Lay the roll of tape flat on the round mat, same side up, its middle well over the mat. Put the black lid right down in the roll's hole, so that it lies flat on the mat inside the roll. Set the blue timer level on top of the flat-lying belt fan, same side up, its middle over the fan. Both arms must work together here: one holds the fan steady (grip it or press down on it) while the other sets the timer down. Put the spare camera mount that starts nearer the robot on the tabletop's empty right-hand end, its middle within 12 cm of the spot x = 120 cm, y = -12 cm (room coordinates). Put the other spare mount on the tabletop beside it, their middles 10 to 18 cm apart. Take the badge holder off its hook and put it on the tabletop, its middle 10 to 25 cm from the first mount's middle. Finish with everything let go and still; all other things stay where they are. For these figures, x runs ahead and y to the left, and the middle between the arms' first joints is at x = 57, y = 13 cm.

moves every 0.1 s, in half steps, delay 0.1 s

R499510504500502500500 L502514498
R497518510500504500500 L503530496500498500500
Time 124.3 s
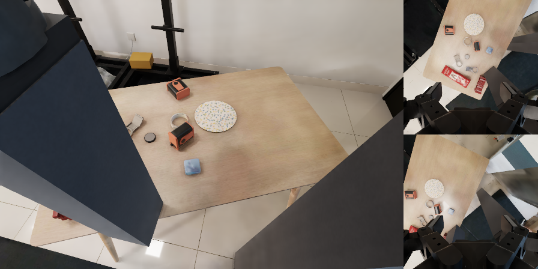C553 R583452344501600499557498418085 L461450377500600502557502418085

R493546521500512502500 L510572489498494500500
R489574533499518504500 L512612484496490501500
R483610548499528506500 L517656476494484501500
R480640560501536506500 L522690471494480503500
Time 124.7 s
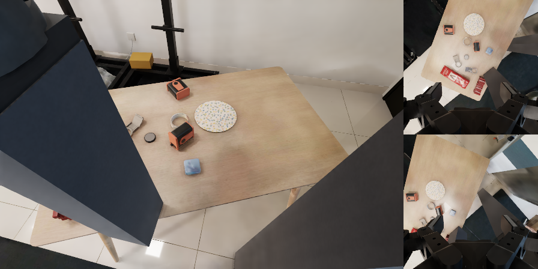C553 R583456347501600499554499416085 L462457376500600502559502419085

R476660569501540508500 L523714467492476503500
R474674575501544508500 L525728465489472505500
R471680577501546508500 L523734463489468505500
R471684579499546508500 L524738461487466504500
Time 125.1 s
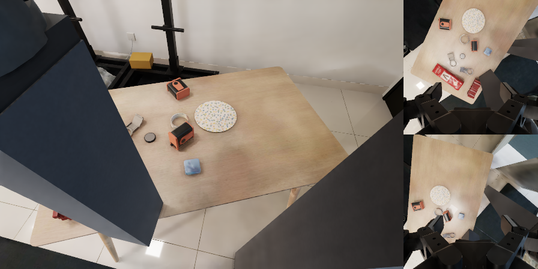C553 R581473355498600500540501408085 L466481373499600499567500425085

R471686579499548508500 L524738459487462504500
R469686579499548508500 L522738459485460504500
R469686579501548508500 L522738457485458506500
R469686577501546508500 L522736457485456506500
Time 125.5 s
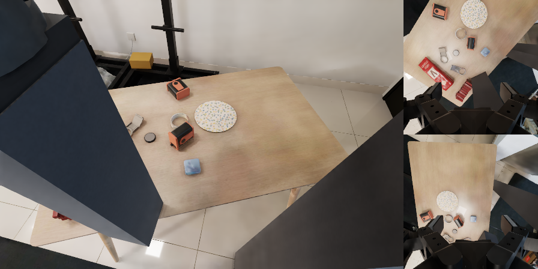C553 R577497367495600501519502402085 L470512369498600493579497438085

R469686577501546508500 L520736456485454506500
R469688577501546510500 L520736456485454506500
R469688577499546510500 L520734456483452506500
R469688577499548510500 L520734456483452506500
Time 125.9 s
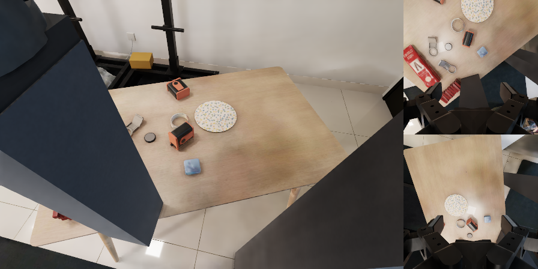C553 R575519377492600504499504400085 L474541365498599487589496455085

R471686577499548508500 L520734456483452506500
R471684579501548508500 L520736456483452506500
R471684579501548508500 L520736456483454506500
R471684579501546508500 L520736456485454506500
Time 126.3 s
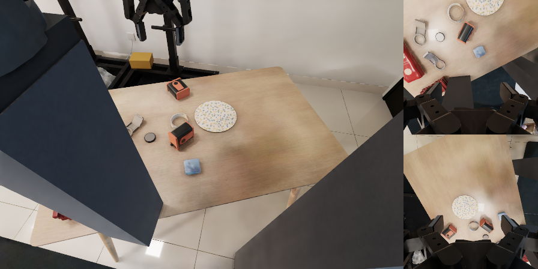C553 R572538386490599505482503402085 L476565362499598481596495471085

R471684579501546508500 L520736456485454506500
R473684579501546508500 L522736459485456506500
R473686579501546508500 L522736459485458506500
R473686579501548508500 L522736459485460504500
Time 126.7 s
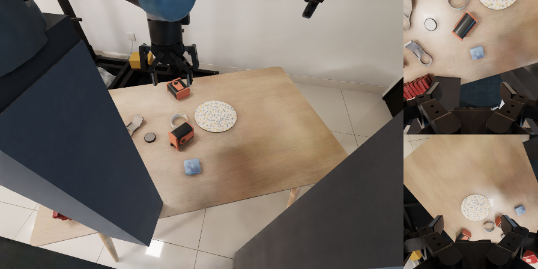C553 R569562397488599509460503408085 L480597357502597474600496493085

R473686579501548508500 L522736459487462504500
R471686579501548508500 L522736459487464504500
R471678577501546508500 L522734459489468505500
R474672575501544508500 L522732461489470505500
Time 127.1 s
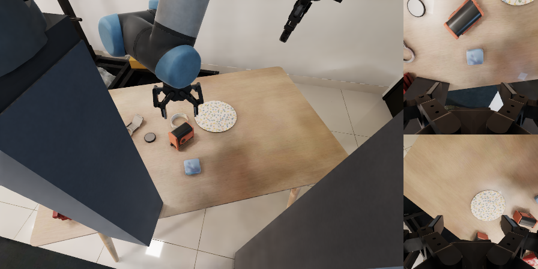C553 R566584407487598512443502418085 L484625353505595470600498509085

R475652565499538506500 L517710462492476503500
R478634556499534506500 L515690466494480503500
R482604540499526504500 L510646473496486501500
R486578528499518504500 L507612479496490501500
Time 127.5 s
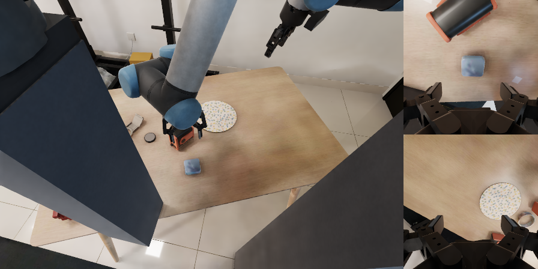C553 R563601416486598515431501428085 L487649350507594468598499519085

R490552517500512502500 L502572484498494502500
R493532507500506502500 L500542488
R496518501 L497522490
R496512497 L495512491
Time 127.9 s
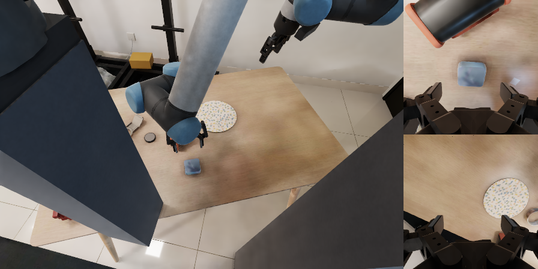C553 R563607418486598516427501431085 L487658348508594467598499521085

R497508495 L495506493
R497506495 L495504493
R497504495 L495502495
R497504495 L495502495
R497504495 L495502495
R499504496 L495502495
R498502498 L495502495
L495502495
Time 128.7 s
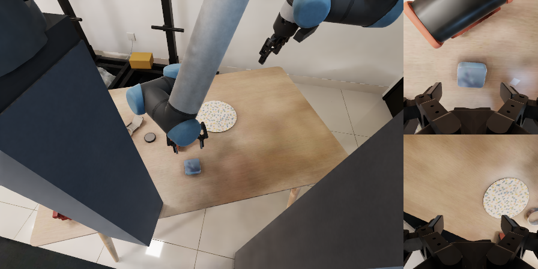C553 R562608418486598515427500431085 L487658348508594467598500521085

L497502495
L499500496
L498500498
hold
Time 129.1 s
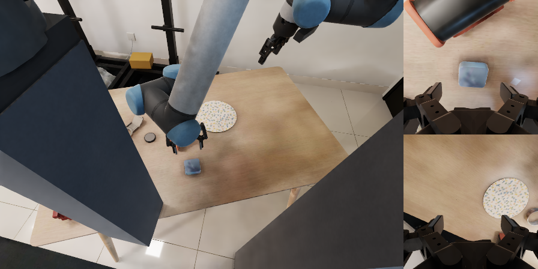C553 R562608418486598515427500431085 L487659347507594467598500521085

hold
L503510494
L508522489500504500500
L513550478500510500500
L521576466500516500500
L519586464500516500500
L515588466500512500500
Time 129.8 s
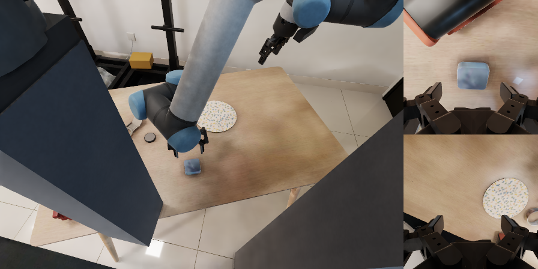C553 R562608418486598515427500431085 L488665345505594466599500517085

L510574471500508500500
L507562477
L504542484
L503530490
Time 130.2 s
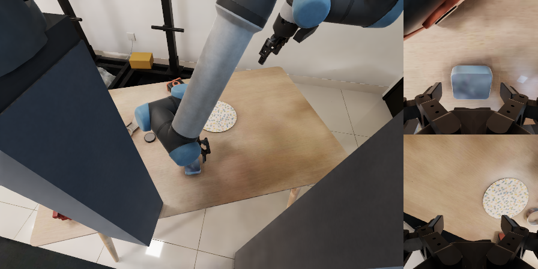C553 R562608418486598515427500431085 L489674341504594466599500514085

L503516494500500500460
L502508498500500500460
L502500500500500500460
L502496502
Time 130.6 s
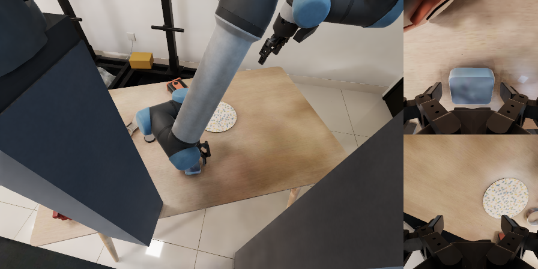C553 R562608418486598515427500431085 L489676341504594466599500514070

L502494502500500500460
L502496502500500500460
L502496502500500500460
L504496503500500498460
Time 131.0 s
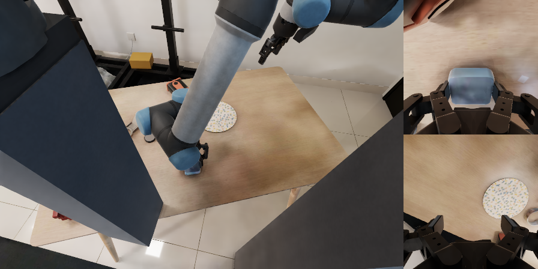C553 R562608418486598515427500431085 L489676340504594466599501513059

L504496503
L506496503
L503496505
L504496503
L504496503
L504496503
L504496503
L504496503
L504496503
L503482505
L503466505
L503426508500496500490
L500392514500494500490
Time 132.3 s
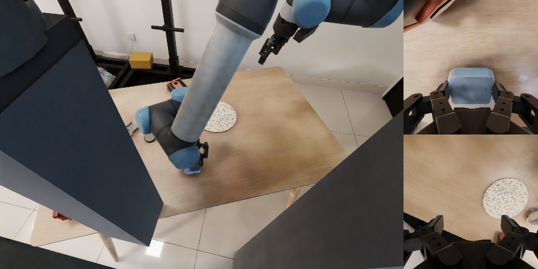C553 R562608418486598515427500431085 L489673341505594466599500513059

L498368532500488500490
L493356550500486500490
R486508502502500502460 L484362585500480500490
R471514504503500505460 L479372612500476500490
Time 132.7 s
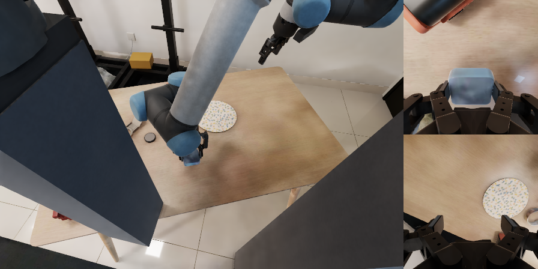C553 R562608418486598515427500431085 L489659344506594466598500517059

R430534511509500509460 L470398645500470500490
R393556516514500514490 L465420669500466500490
R350578522519500521460 L459446694500460500490
R317594526525500524460 L455468714500456500490
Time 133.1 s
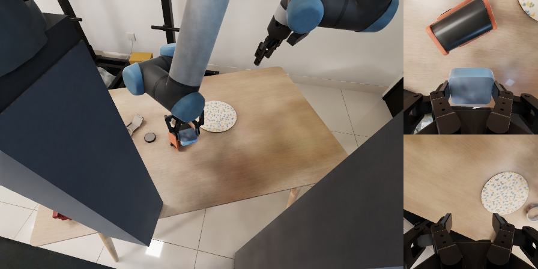C553 R554611420482596520427501432046 L486645362511594467595500531059

R296604529526500528460 L453482728500452500490
R284610529528500528460 L450490737500450500490
R282616533528500530461 L449494741500448500490
R281620535528500530473 L448498745500448500490
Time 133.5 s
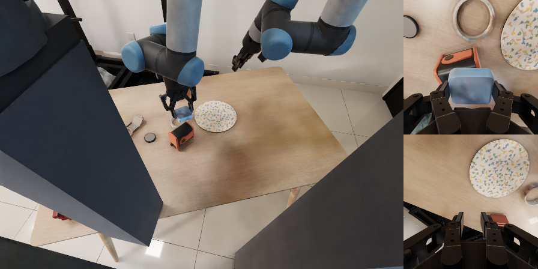C553 R530623425472591531427501432013 L480644389517594470587500549059

R286624542528500530488 L450502746502450500490
R292628548528500530494 L450504746502452500490
R315622552526500528500 L451510744502456500490
R338614551525500526500 L451516740500460500490
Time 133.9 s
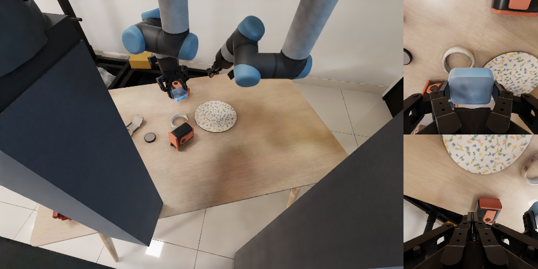C553 R505637431461582542427500432001 L475644418523594474575500566059

R377592542518500519500 L453522714500466502490
R409574532514500514500 L456526692498472502490
R443550516509500509499 L464524646498480502490
R467534506503498506499 L473522609498486500490
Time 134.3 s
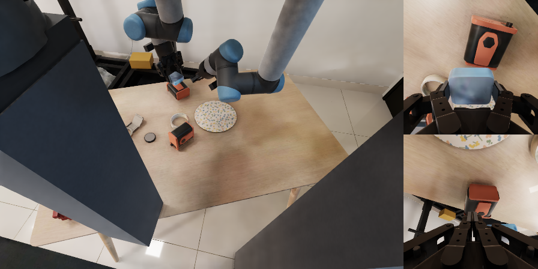C553 R492646437456576548427501432001 L470646441526594478566500575059

R482522498 L481516568498492500490
R491516495 L489514537
R495514491 L494510517
R497512492 L495510505
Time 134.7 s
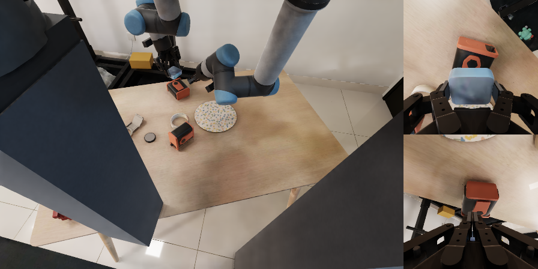C553 R489648438454574549427500432001 L468647452527594479563500578059

R497512492 L496508499
R497510492 L497508495
R497510492 L499508496
R497510490 L499508496
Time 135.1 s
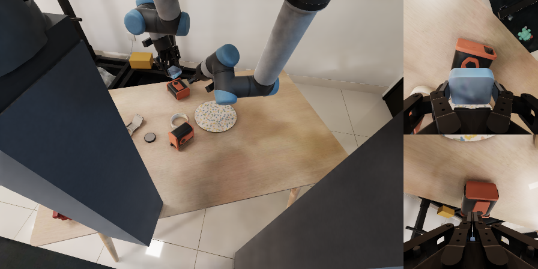C553 R489648438454574549427500432001 L468647453527594479563500578059

R497510490 L499508496
R499510490 L499508494
R499510492 L499508494
R499510492 L499506496
R499510490 L499506496
R499510492 L499504496
R499510492 L499504496
R499510492 L499504496
R499510490 L499504496
R499510490 L499504496
R499510492 L499504496
R499508492 L498504498
R499508494
R499508494
R499508494
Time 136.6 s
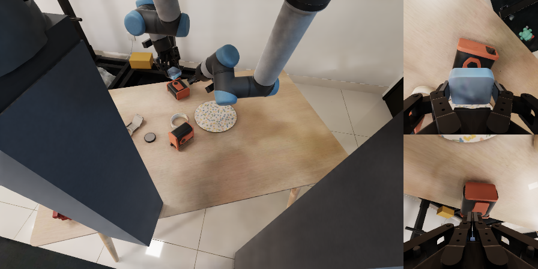C553 R488649438454574549427500431001 L467648452527594478563500578059

R499506494
R499506494
R499506494
R499504496
R499504496
R499504496
R499504496
R498502498
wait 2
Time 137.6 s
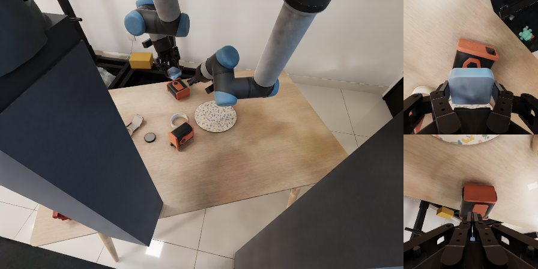C553 R488650437454574548427499431001 L467648452527594478563500578059

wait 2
R492510511
R485520522
R470540540
R460558555
R465560550
R473556537
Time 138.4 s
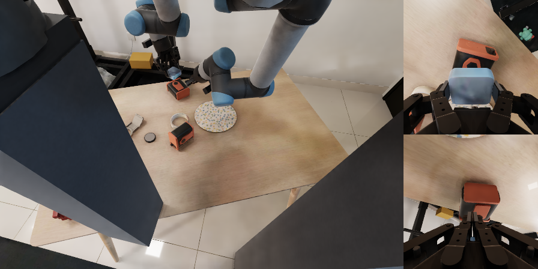C553 R485655442454574548427499431001 L467648452527594478563500578059

R483546522
R492536511
R497524506
R500516502
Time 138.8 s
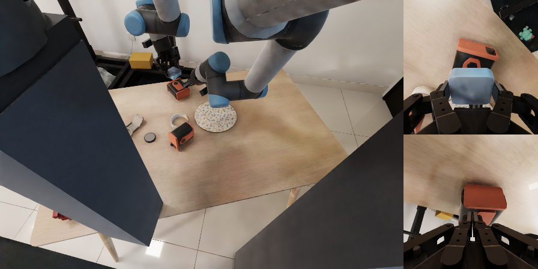C553 R482660445454574548427499431001 L467648452527594478563500578059

R500508500
R500504500
hold
hold
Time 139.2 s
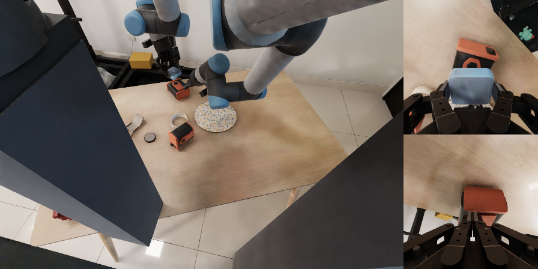C553 R482661445454574548427499431001 L467648452527594478563500578059

hold
R502504500
R502508500
R502506500
R502506500
R502506498
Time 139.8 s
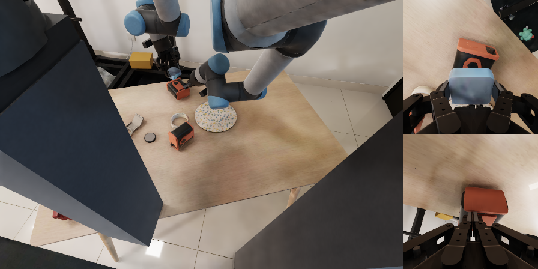C553 R482662445454574548427500431001 L467648452527594478563500578059

R502504498
R502504498
R503504496
R503504496
R503504496
R503504496
R503504496
R501504496
R501504496
R500504498
R500504498 L504514499
R500504498 L508530497
R500504498 L513554496
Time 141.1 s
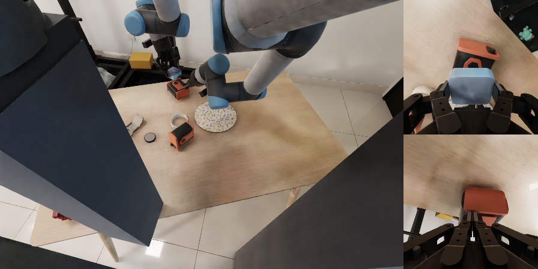C553 R482662445454574549427500431001 L468649452527594478563500578059

R501504496 L515576494
R501504496 L513572494
R501504496 L511562493
R501504496 L507544495
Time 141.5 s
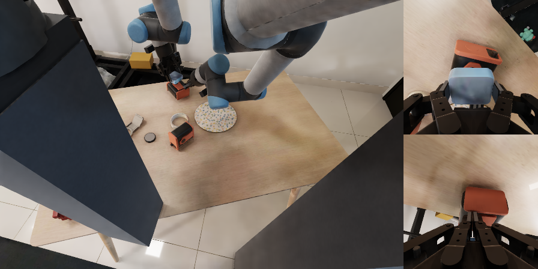C553 R482662445454574549427500431001 L469657452527594478563500578059

R501504496 L505532497
R501504496 L505520497
R501504496 L503514496
R501504496 L503508496500500500519
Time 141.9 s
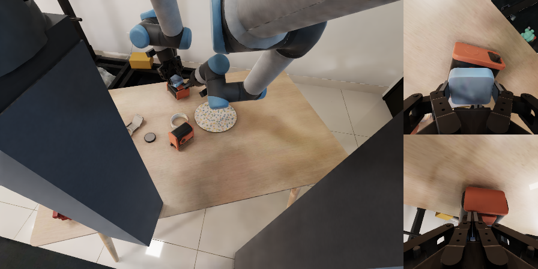C553 R482662445454574549427500431001 L469660452527594478563500578059

R501504496 L503506496500500500519
R501504496 L502504498500500500519
R501504496 L502504498500500500519
R501504496 L503504496500500500515
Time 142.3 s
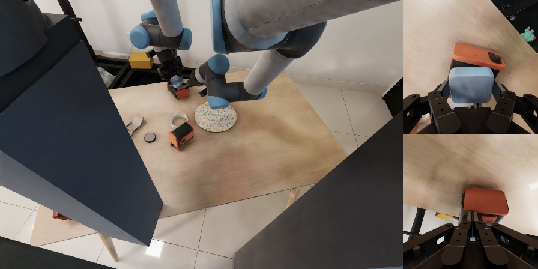C553 R482662445454574549427500431001 L469660452527594479562500578078

R501504496 L503504496
R500504498 L503504496
R500504498 L503504496
R500504498 L503504496
R501504496 L501504496
R501504496 L501504496
R501504496
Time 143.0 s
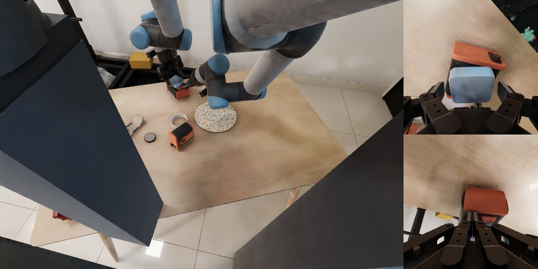C553 R482662445454574549427500431001 L469660451527594479562500578078

R501504496
R501504496
R501504496
R501504496
R501504496
R501492496 L497484506
R501482496 L493470509
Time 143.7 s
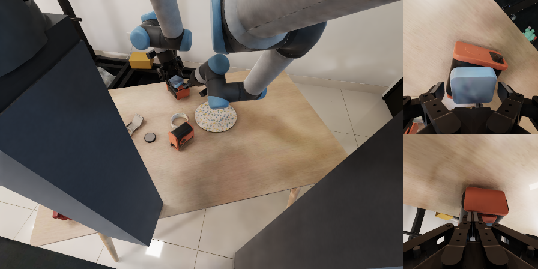C553 R482662445454574549427500431001 L469661451527594478563500578078

R505476495 L478448499500502500500
R508472497 L465428489
R527462492500502498499 L446426450502508502488
R546452488501504496499 L429432414504512503488
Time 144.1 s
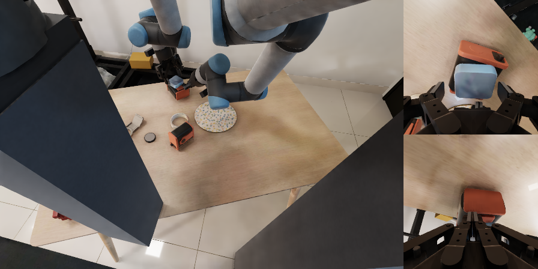C553 R483661443454575548427499431001 L467656449526594478563500578078

R582442477497508492499 L415450371507518505488
R610436466494512487499 L405466340509522505490
R637430454490516483499 L402484317511528508500
R657428447487520478499 L399494305511532508500
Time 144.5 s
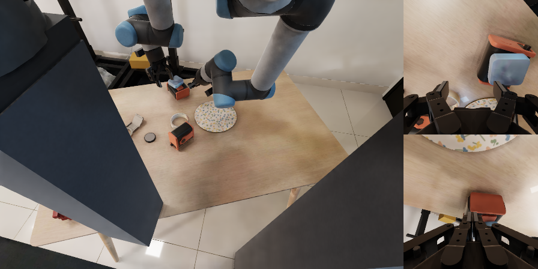C553 R493656439459578547425500434001 L457651433523595478569500572066

R668422440483522476499 L400502299513536508500
R676418435479524473499 L401506297513538508500
R677410433477524473499 L401508295515538508500
R677404429475524472499 L401512293515538510500
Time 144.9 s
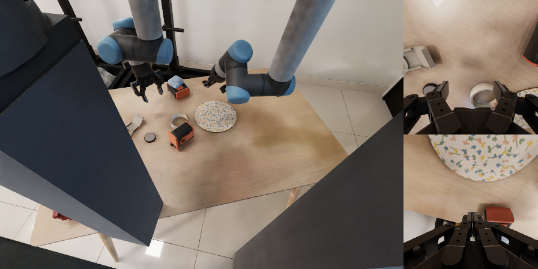C553 R513648430471585543419503441001 L445652409517597480579499561066

R673392429475524472499 L402514289513538510500
R669382428474524472499 L400516287513538510500
R659372429473522474499 L402516287511534510500
R651364432475522474499 L402516289509532507500
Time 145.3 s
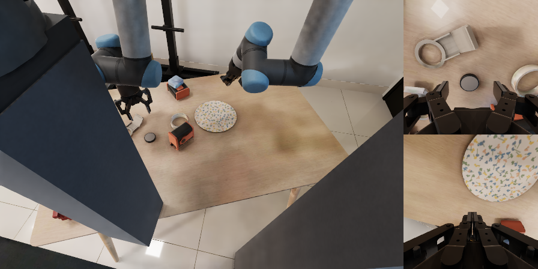C553 R534636421486592535414506449001 L433655384510598484588499548066

R629368441477518479499 L411514308507526507500
R610374450480516481499 L421514328505520505500
R582396465486512486499 L438510364503514505500
R560416476489508488499 L454506397502510502500
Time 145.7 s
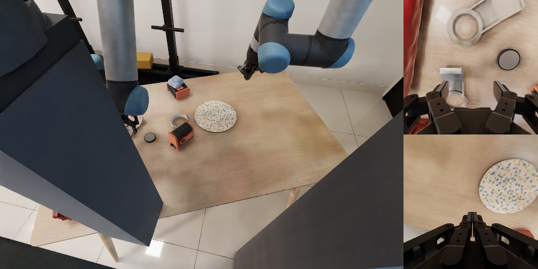C553 R547624413495596527411509454001 L424657364506599486592499539066

R538442489495504493499 L469504433
R523462497 L481500459
R514474504 L489500476
R507482507 L494498487
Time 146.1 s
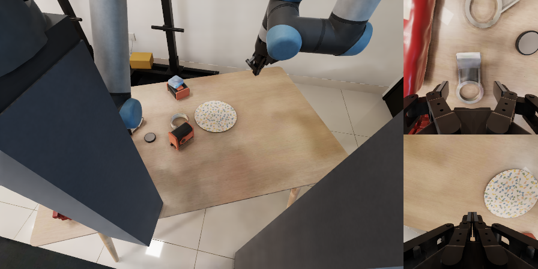C553 R553617410499597523411510456001 L420657354505599487593500536066

R505486509 L495498491
R505488511 L497498494
R505490511 L497498495
R503490508 L499498496
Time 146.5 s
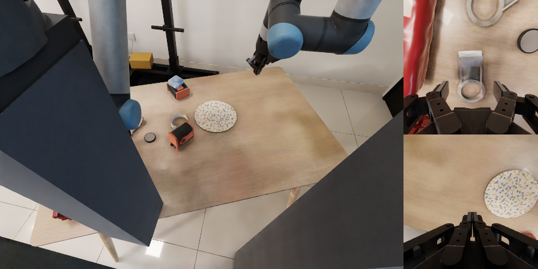C553 R553616410499597523411510456001 L420657354505599487594500535066

R503492508 L499498496
R503492506 L499498496
R503494506 L499498496
R501494506 L499498496
R501494506 L499500496
R501494506
R501494506
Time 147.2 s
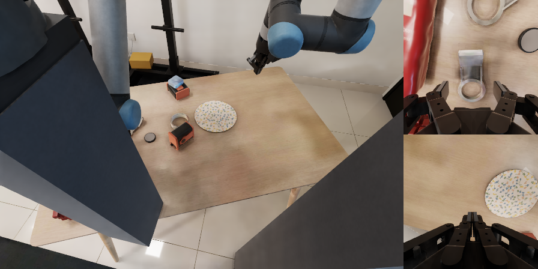C553 R553616410499597523411510456001 L419657353505599487593500535066

R501494506
R501494506
R501494506
R501496504
hold
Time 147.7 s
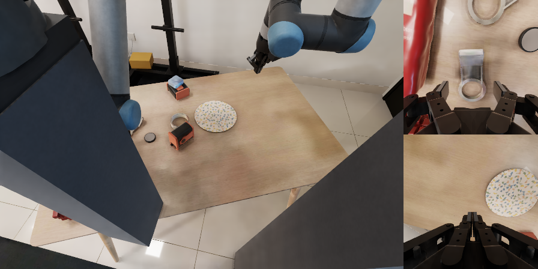C553 R553615411500597524411510456001 L419657353505599486593500535066

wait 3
R506492497498502498499 L500512500
R511482493 L502524498502498500500
R524452483493504495499 L505554495502496500500
R538426475491506493499 L509582491502492500500
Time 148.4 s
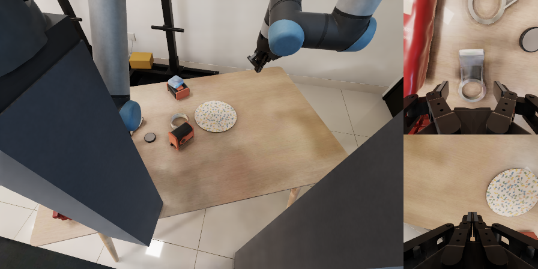C553 R554613411500597524411511457001 L419659353505599487593500536066

R549388464487508490499 L510590489500494500500
R559360455484510488499 L510592489
R560336448484512488499 L507576491
R558322443482512485499 L507562493
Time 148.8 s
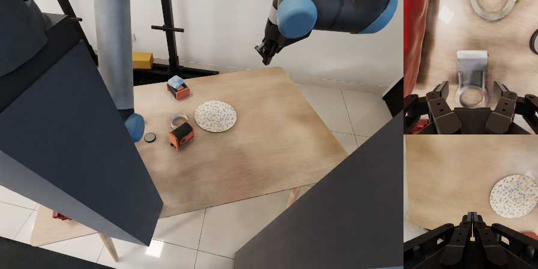C553 R559602408505598519410512459001 L420668351505599487592500538066

R551320440484510488499 L505544497
R543320439484510488499 L504530499
R532340444487508490499 L504518501500500500460
R525358449489506490499 L502508500500500500460
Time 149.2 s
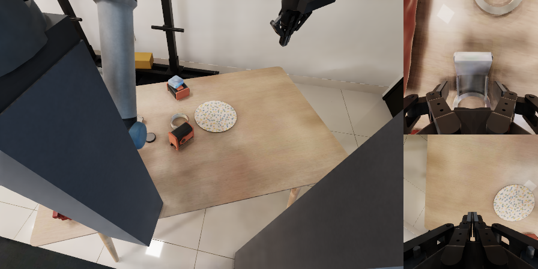C553 R567578400511599511409515462001 L420675351505599487592500539066

R516392458493504493499 L502502500500500500460
R511418467495504495499 L502496502
R505448476 L502496502500500500460
R504470486 L502492502500500500460
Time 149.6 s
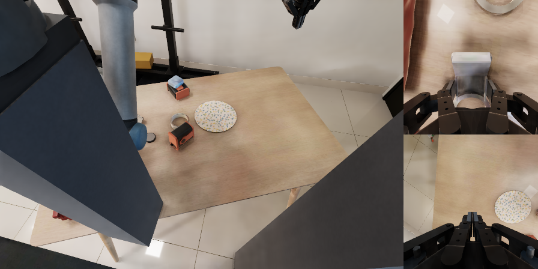C553 R568565396514599509408516463001 L420675350505599487592500539045

R501486492 L501494504500500500460
R501494494 L503494506502502500460
R501498496 L503496508
L503496508
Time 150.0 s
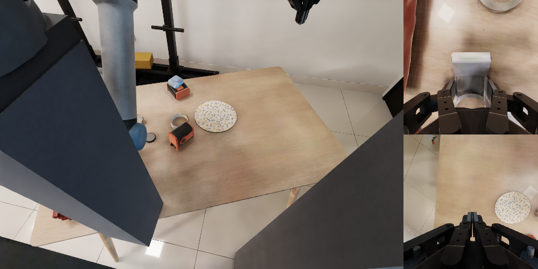C553 R569563395515599508408517464001 L420674350505599487592500539045

L503496508
L501496506
L501498506
L501498506
L501498506
L501498506
L501498506
L501498506
L501498506
L501498504
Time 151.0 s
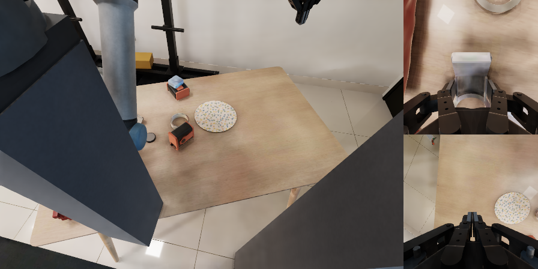C553 R569563395515599508408516464001 L421674350505599487592500538045

hold
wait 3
R501488496498500498499 L500484500
R501476492 L500470500
R503438476497500495499 L506430503500498500490
